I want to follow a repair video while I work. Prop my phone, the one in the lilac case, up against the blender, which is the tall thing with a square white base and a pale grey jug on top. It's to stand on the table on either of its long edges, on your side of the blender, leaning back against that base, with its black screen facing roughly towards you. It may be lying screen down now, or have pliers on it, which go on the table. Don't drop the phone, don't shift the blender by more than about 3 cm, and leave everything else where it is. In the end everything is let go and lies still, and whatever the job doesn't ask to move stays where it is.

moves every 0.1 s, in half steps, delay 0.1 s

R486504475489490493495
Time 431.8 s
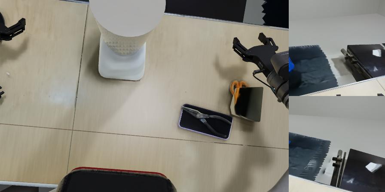C581 R587669310484559579598499521066e571631201 L431673320531560574593496463066e428631211

R471506448481478486495
R468508439478474482493
R472512436476476480495e550482477
R470512438476476480493e554480481
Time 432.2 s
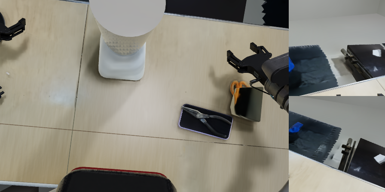C581 R580670300479570568593494535060e575629200 L431673320531560574593496463066e428631211

R478510436476474480495
R480512438476474480494
R478514440476474480500
R481518442478476480495
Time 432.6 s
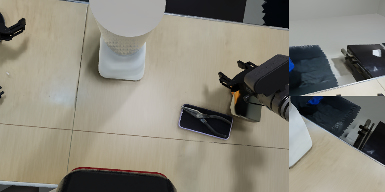C581 R574673287479584550584490553052e583626199 L431673320531560574593496463066e428631211

R485520443478476482500
R489524443476474482500
R491526445476474482500
R495530444478474482500
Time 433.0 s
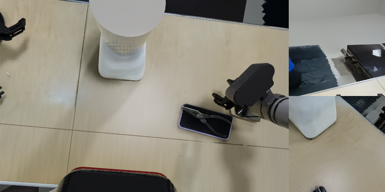C581 R570678274483593531571490569049e587624202 L431673320531560574593496463066e428631211

R499534444478474482500
R501532448478478482500
R500526458483482486500
R501522468487484489500
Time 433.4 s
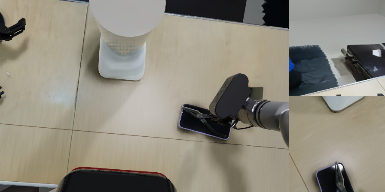C581 R570685263491599514557494582049e588623205 L431673320531560574593496463066e428631211

R502512482493492493500
R501508486493494495500
R499510484493492495500e509494507
R499512484493492495500e511494507
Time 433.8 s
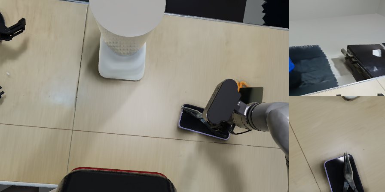C581 R570688258495600507551497586049e588623206 L431673320531560574593496463066e428631211

R503508488493492495500
R501508490496494496500
R501508488496494496500
R501508486496494496500
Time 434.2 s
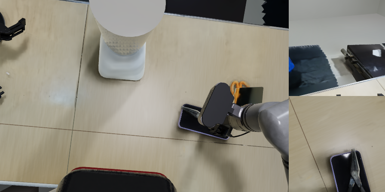C581 R570690255498600503547499588049e590622207 L431673320531560574593496463066e428631211

R501508488496496496500
R499504494
hold
hold
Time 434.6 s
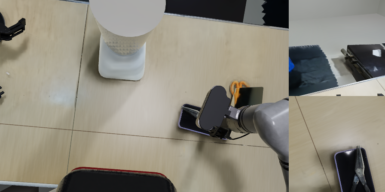C581 R570691254500600500545500589049e589622207 L431673320531560574593496463066e428631211

hold
R496504502
R494508505
R495508507
R493508507
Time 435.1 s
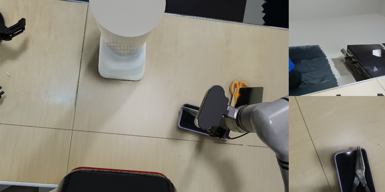C581 R569692254500600500545500589049e589623208 L431673320531560574593496463066e428631211

R491510507
R493508507
R493508507
R493508507
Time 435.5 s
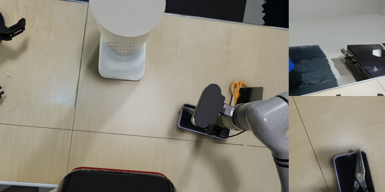C581 R568694255500600500545500589049e588623209 L431673320531560574593496463066e428631211

R492506505
R493508507500498500500
R491510507e501498510
R493508507
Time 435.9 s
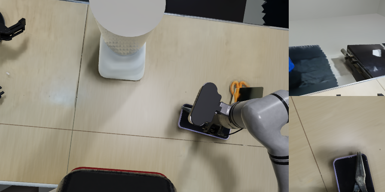C581 R566695256500600500544500590049e587624210 L431673320531560574593496463066e428631211

R495506507
R495508507
R493508507
R493508507
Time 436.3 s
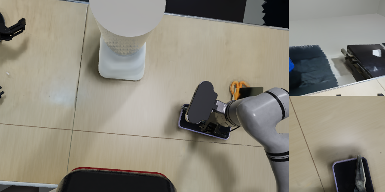C581 R565697257500600500544500590049e587624211 L431673320531560574593496463066e428631211

R493508507
R493508507
R493508507
R493510507
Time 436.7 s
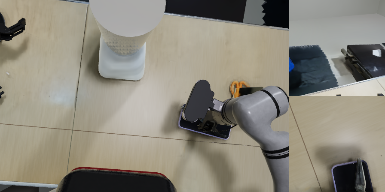C581 R564699258500600500544500590049e585624212 L431673320531560574593496463066e428631211

R494508505
R494510505
R496512504
R496510502
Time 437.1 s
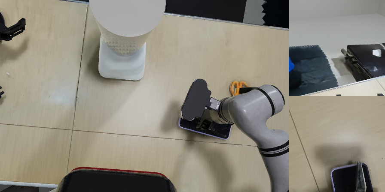C581 R563701259500600500544500590049e585624212 L431673320531560574593496463066e428631211

R498506502
R500506500
R500508500
R500508500
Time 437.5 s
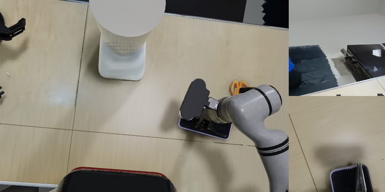C581 R563702259500600500544500590049e584625212 L431673320531560574593496463066e428631211

R500508498
R500510498
R500510498e506496503
R500508498e508496503
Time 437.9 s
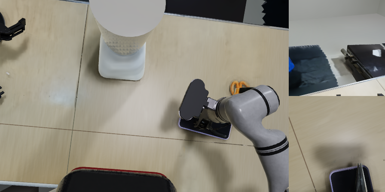C581 R562704259500600500544500590049e584625212 L431673320531560574593496463066e428631211

R504506500
R502506500
R500508500
R500508500
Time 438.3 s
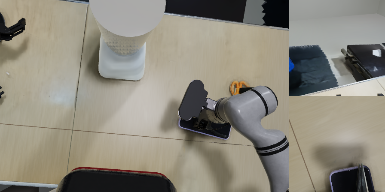C581 R563705259500600500544500590049e585624212 L431673320531560574593496463066e428631211

R500508498
R500508498
R500510498
R500508498
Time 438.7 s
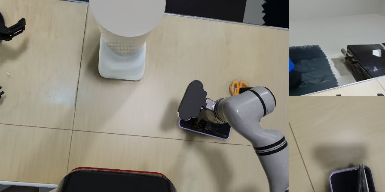C581 R563706259500600500544500590049e585625212 L431673320531560574593496463066e428631211

R500500500
hold
R500498500
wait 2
R500496500
R500496500500500500491
R500498502500500500491
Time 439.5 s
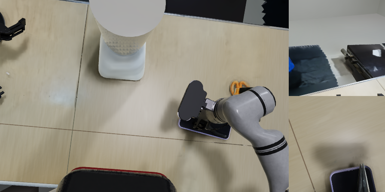C581 R563706259500600500544500590047e585625212 L431673320531560574593496463066e428631211

R500500502500500500482
R500500500500500500482
R500500500500500500482
R500500500500500500482
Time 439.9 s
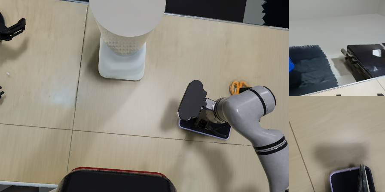C581 R563706259500600500544500590027e585625212 L431673320531560574593496463066e428631211

R500500500500500500483
R500500500500500500491
R500500500500500500491
R500496500500500500491
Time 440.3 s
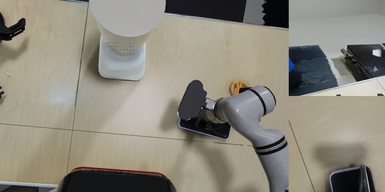C581 R563706259500600500544500590026e585625212 L431673320531560574593496463066e428631211

R500492500
R500486500
R500480500
R500470502
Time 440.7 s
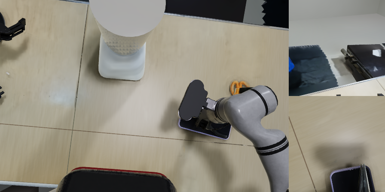C581 R563704259500600500544500590026e585624212 L431673320531560574593496463066e428631211

R500464502
R500478502
R500494500
hold
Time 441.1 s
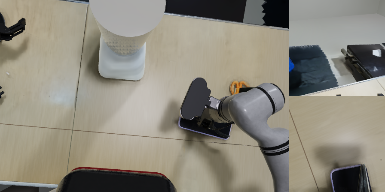C581 R562699259500600500544500590026e586624213 L431673320531560574593496463066e428631211

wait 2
R497496470
R495494440500504500490
R497498444
R497504446500506500490
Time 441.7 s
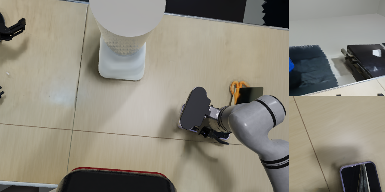C581 R562698253500600500545500589026e586624207 L431673320531560574593496463066e428631211

R492506436500508500490
R495508444498506500490
R495508448500506500490
R492508436500508500490
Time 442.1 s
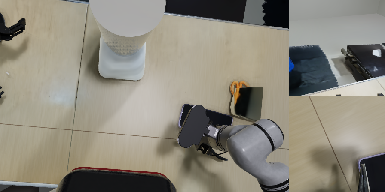C581 R561699242500600501548499587026e585625197 L431673320531560574593496463066e428631211

R495508444498506500490
R499530462500506500490
R499552468
R500542474e504492480
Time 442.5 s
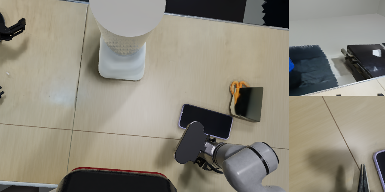C581 R559703233500600501552499585026e584623187 L431673320531560574593496463066e428631211

R499522490e512494501
R502512502
R500510500
R498506500500500500514
